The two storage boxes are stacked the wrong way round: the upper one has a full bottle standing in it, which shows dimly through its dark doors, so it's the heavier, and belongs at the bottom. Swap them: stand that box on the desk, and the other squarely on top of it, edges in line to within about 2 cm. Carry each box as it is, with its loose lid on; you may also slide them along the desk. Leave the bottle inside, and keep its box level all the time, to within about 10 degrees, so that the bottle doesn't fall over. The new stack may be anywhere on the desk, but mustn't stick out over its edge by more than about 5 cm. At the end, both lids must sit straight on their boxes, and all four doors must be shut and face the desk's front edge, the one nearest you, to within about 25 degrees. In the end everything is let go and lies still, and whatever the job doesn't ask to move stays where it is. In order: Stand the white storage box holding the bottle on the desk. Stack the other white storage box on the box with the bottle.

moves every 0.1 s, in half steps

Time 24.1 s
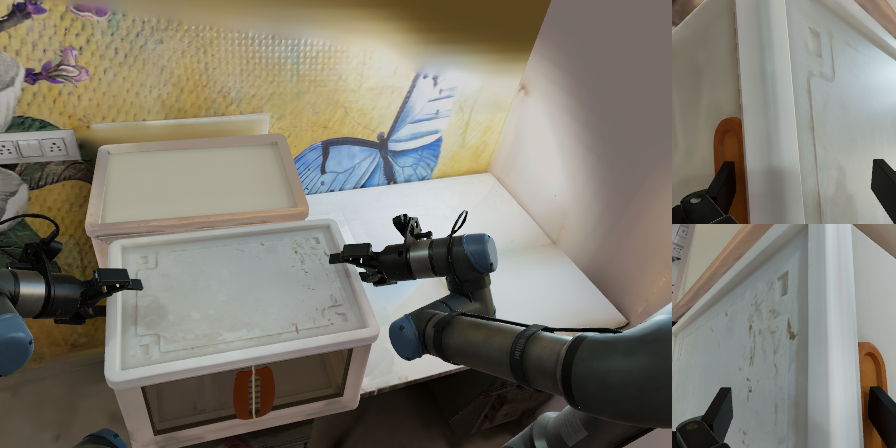C541 R518692432420553528559578521087 L421692405558562554566426514088

hold
hold
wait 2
R515498504 L483498496
R531496509 L469496491
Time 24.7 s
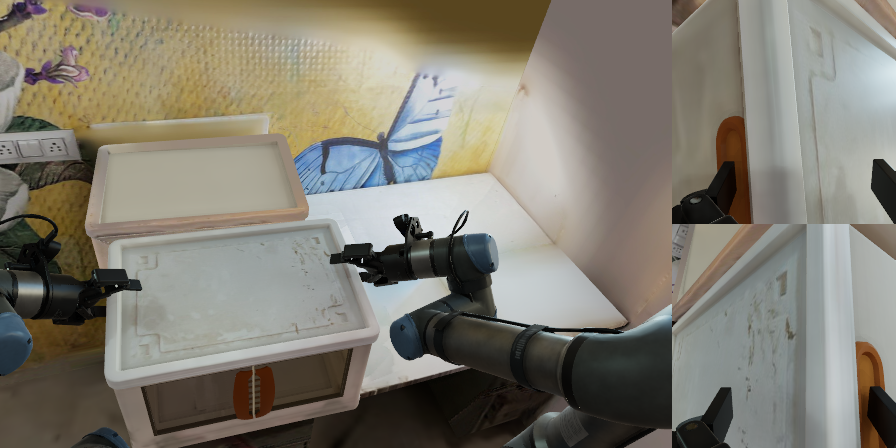C541 R520692433420553527559578521087 L419692404558562554566426514088

R550486531 L439482499
R556478550 L424470509
R534468585498502500500 L417446550498498498500
R506464606496504498500 L427432581
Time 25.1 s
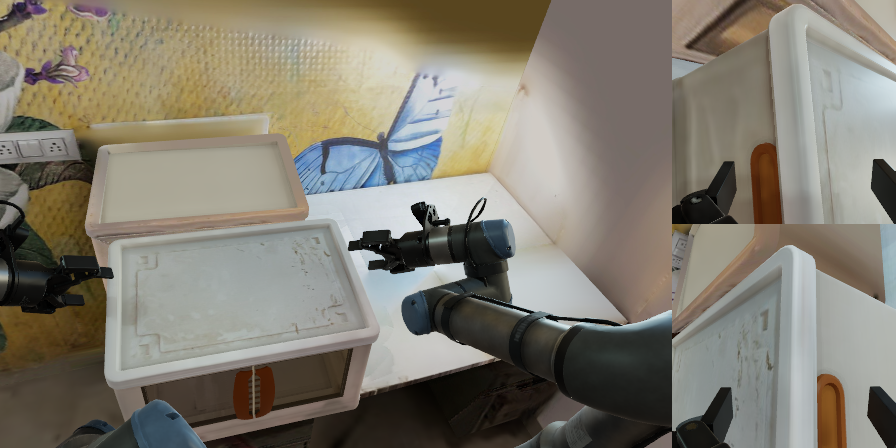C541 R528688443420553528559578520087 L406686408557562554566426514088

R476462624494506499500 L438426612495498494500
R466468627496506498500 L443432617
R454478630496504498500 L446448627495498494500
R451484632496504498500 L444460629498498496500
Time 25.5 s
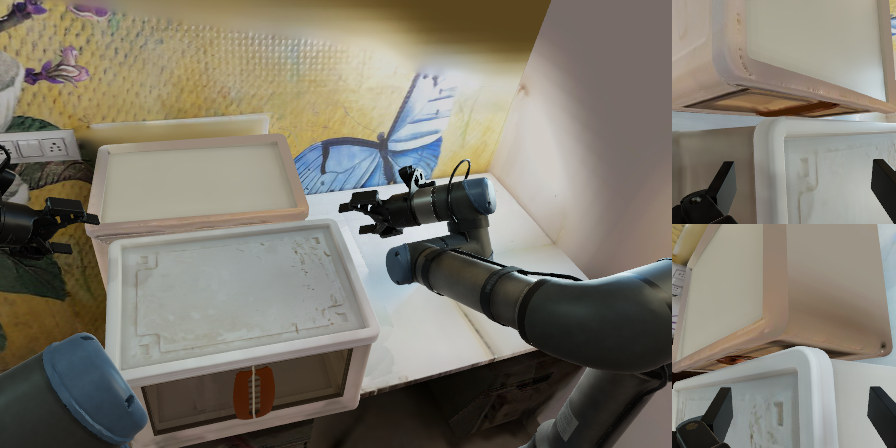C541 R521682465421555528560578516087 L396674430558561553564425517088

R445494637494504499500 L443482633495496494500
R441502638494506499500 L441498636497496494500
R433516633494506497500 L443524633495498494500
R428524629494506497500 L445538631498498496500
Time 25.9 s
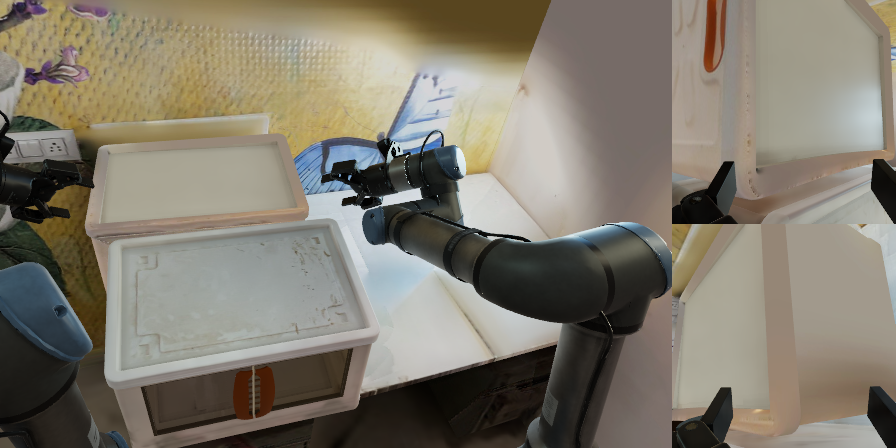C541 R512682487423557529562578512087 L386673451559560553561423519088

R427534621494504499500 L446558625496498496500
R429538617496504498500 L449568621
R435540598496504498500 L456570606498498496500
R441536585 L462566591498498496500
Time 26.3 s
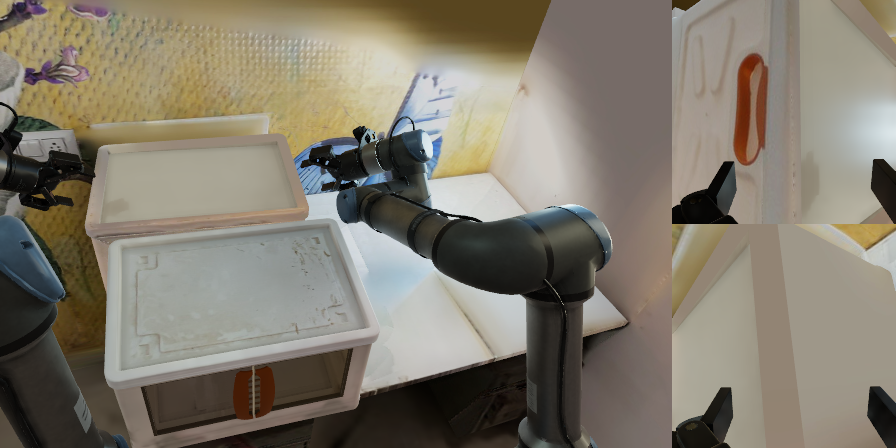C541 R498689509424559529563577507087 L376685475560560553559422521088

R457528561496502500500 L473550565
R465522548 L480540551
R479514529498502498500 L489524529
R484512520 L492518521
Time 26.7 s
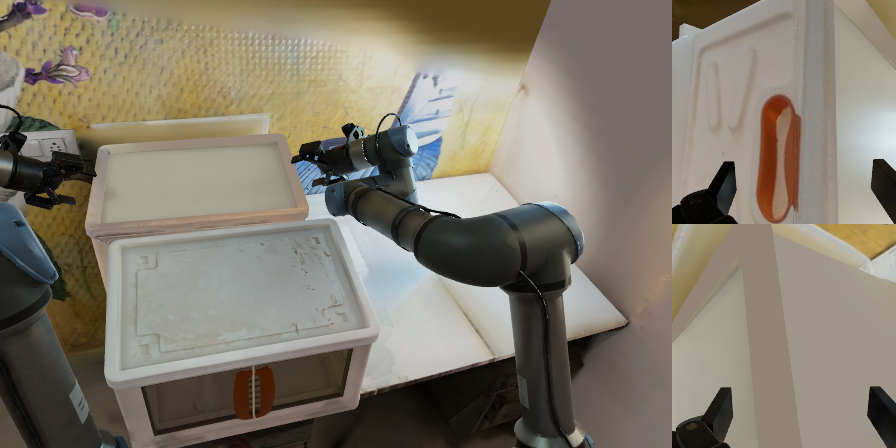C541 R493692517425559529563578506087 L372691483560560553558422522088

R493506509 L497508510
R494504505 L499504506
hold
hold
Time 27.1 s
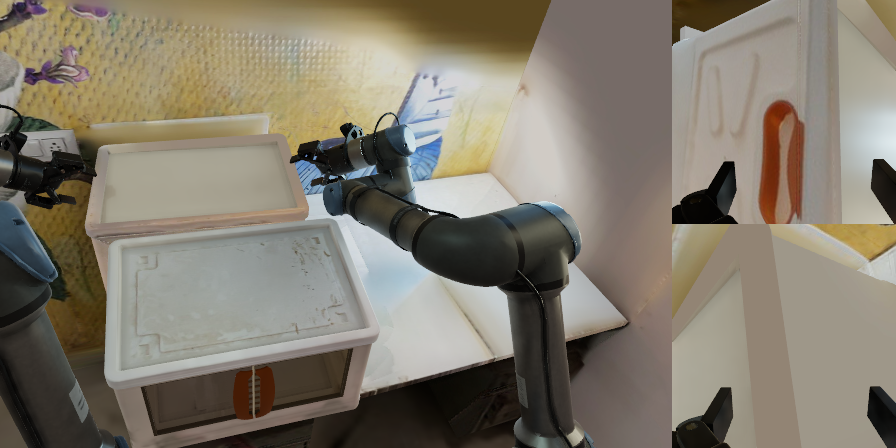C541 R492693518425560529564577506087 L372692484560560553558422522088

hold
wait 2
R490500499 L510502503
R481500496 L521502506
R469498493 L533502508
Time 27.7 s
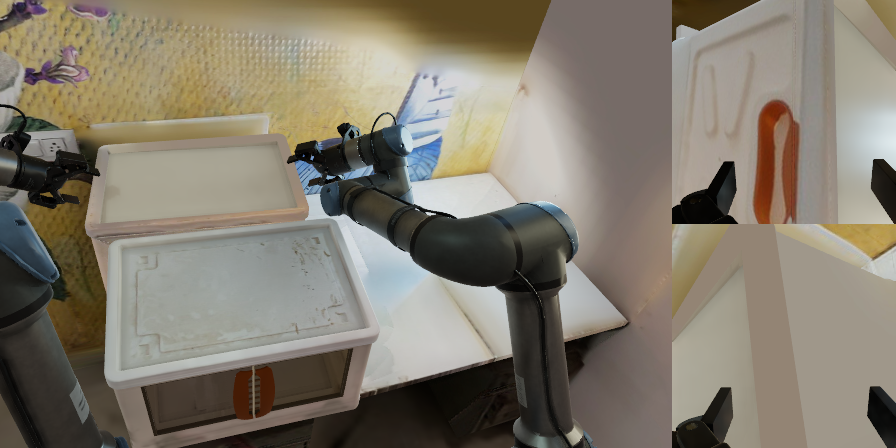C541 R490693518425560529564577505087 L374692485560560553558422522088

R463498492 L539502510
R463498492 L539502510
R469498491 L533500508
R477498495 L525500505
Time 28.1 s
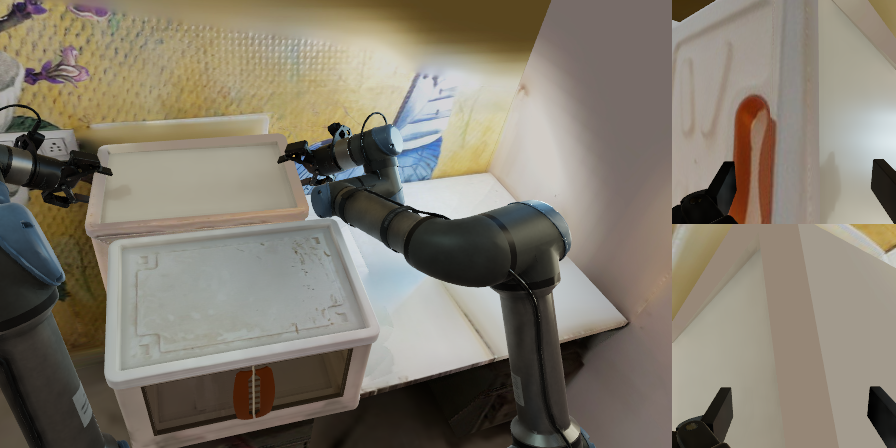C541 R484693516425560529564577505087 L380693487560560553558422522088

R481500494 L521500504
R488500497 L514502502
R492500497 L510502501
R494502499 L506500501
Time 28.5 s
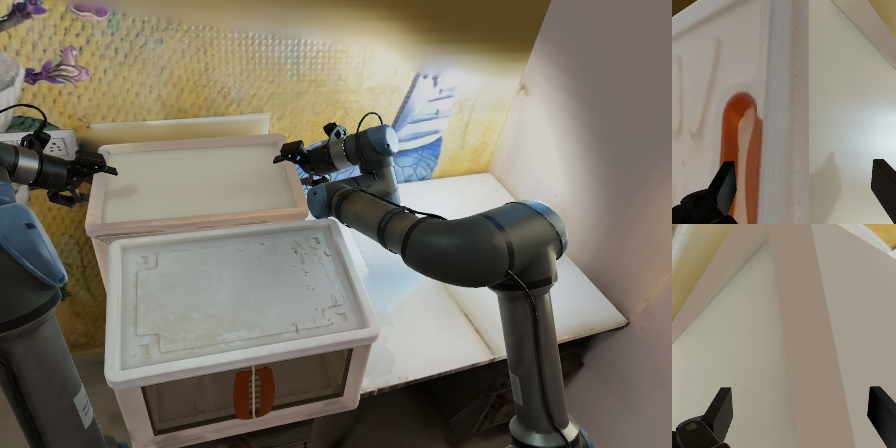C541 R482693516425560529564577506087 L383693487560560553558422522088

R494500499 L506500499
L504500500
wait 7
R498500498 L504500500
R496500498 L506500499
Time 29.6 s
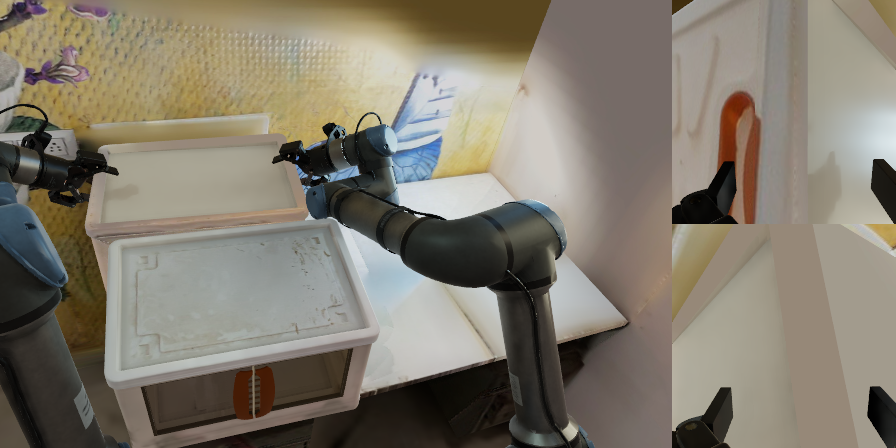C541 R481693516425560529564577505088 L383693487560560553558422522088

R496500496 L506500499
R496500496 L506502499
R494500497 L506500499
R494498497 L508498499
R493494495 L508494499
R493492495 L508492499
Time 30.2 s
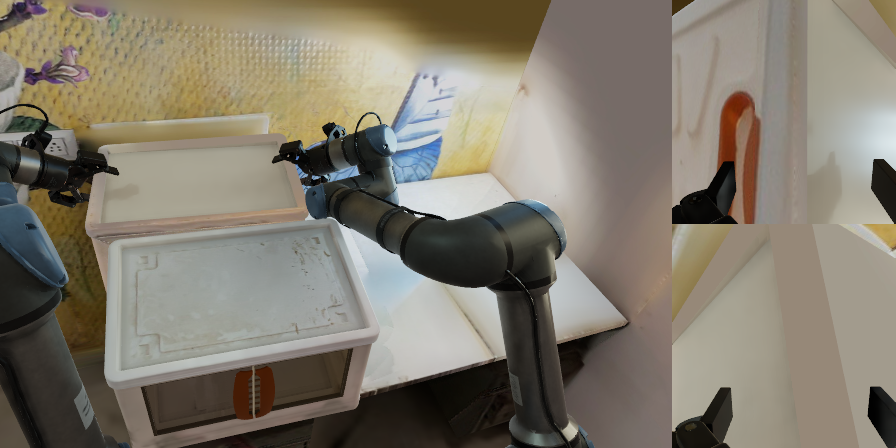C541 R481693516426560530564577505088 L383693488560560553559422523088

R493484495 L508484499
R493478495 L508478501
R491470495 L508470501
R491464495 L508470501
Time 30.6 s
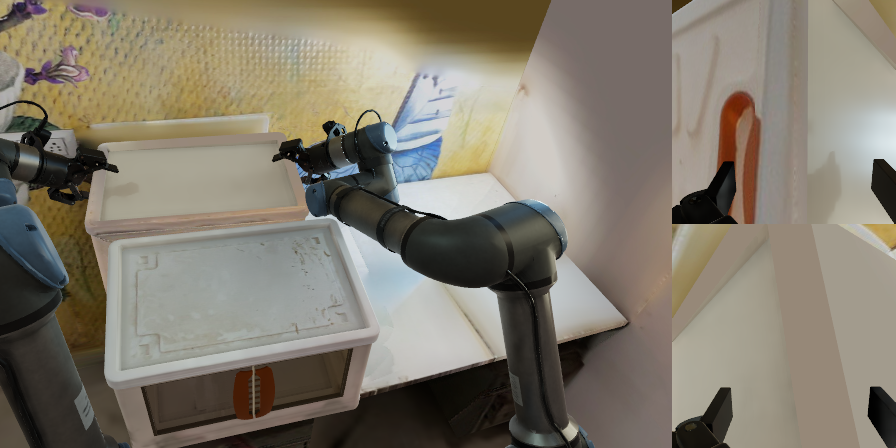C541 R481691516426560530564577505088 L383690487560561553558422523088

R491470495 L508476501
R491480493 L508486501
R491486493 L508492501
R491488493 L508492501
R491488493 L508492501
R491488493 L508492501
R491488493 L508492501
R491488493 L508494501
R491488493 L508494501
R491488493 L508494501
R491488493 L510494501
R491488493 L510494501
R489484493 L510488501
R489478491 L510484501
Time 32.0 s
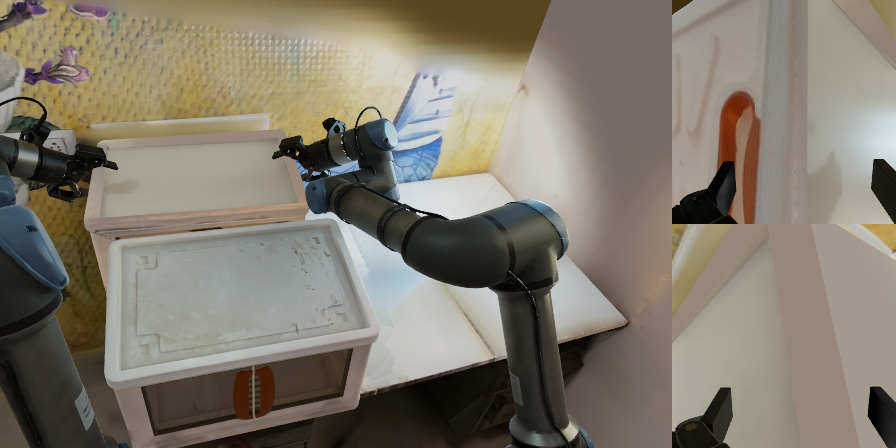C541 R481690516426560530564576504088 L383689487559561553559422523088

R489462491 L510468501
R491448491 L510454501
R489434493 L510440501
R491430491 L510436501
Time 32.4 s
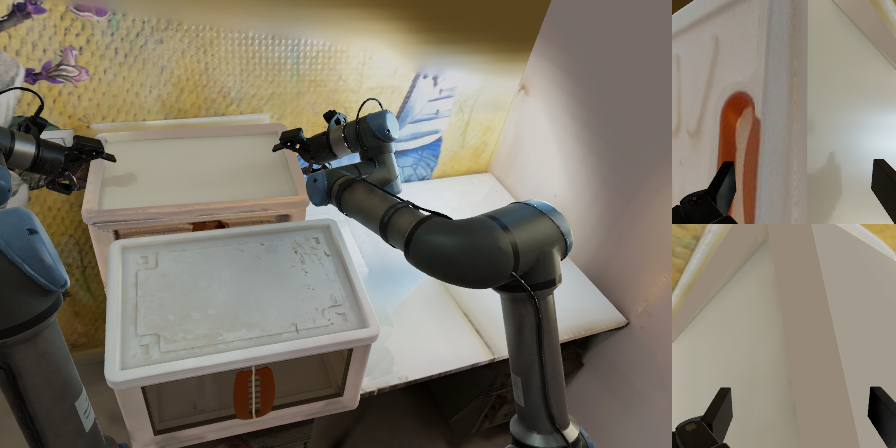C541 R481683516426561530564576504088 L383682487559561553559422523088

R491426491 L510432501
R491426491 L510430501
R491426493 L508430501
R491426491 L508430501
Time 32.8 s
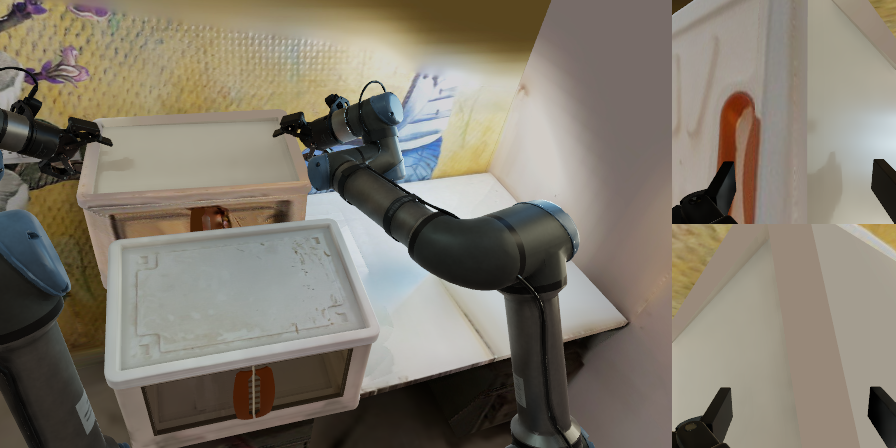C541 R481672516426560530564576504088 L383671488560561553558422523088

R491426491 L510432501
R491426491 L510432499
R491426491 L510430499
R493426491 L510430499
